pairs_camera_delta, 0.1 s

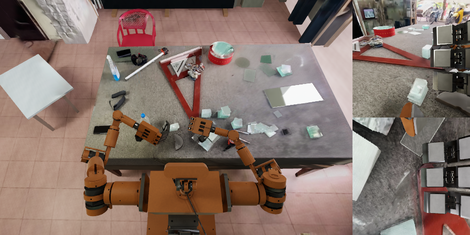R 171 130 1476, 30 37 88, 30 84 -46, 26, tips -134 -57 127, -124 -87 124, -102 -114 123, -80 -139 110. L -136 82 1344, 16 -49 85, 93 -22 -30, 44, tips -133 60 129, -139 111 126, -114 137 127, -89 161 115. Camera 1374, -1 -49 -87

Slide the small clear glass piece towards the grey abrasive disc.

R: position x=-2 y=+1 z=+2 rotation rx=+0.5 ry=-1.0 rz=+0.0 grip=-1 thumb thumb_x=+0 thumb_y=+0 thumb_z=+0 index index_x=-1 index_y=+0 index_z=+0 middle middle_x=+0 middle_y=+0 middle_z=+0 ring ring_x=+0 ring_y=+0 ring_z=+0 | L: position x=+0 y=+0 z=+0 rotation rx=+0.1 ry=+0.0 rz=+0.0 grip=-1 thumb thumb_x=+1 thumb_y=-1 thumb_z=+1 index index_x=+0 index_y=+0 index_z=+0 middle middle_x=+0 middle_y=+0 middle_z=+0 ring ring_x=+0 ring_y=+0 ring_z=+0
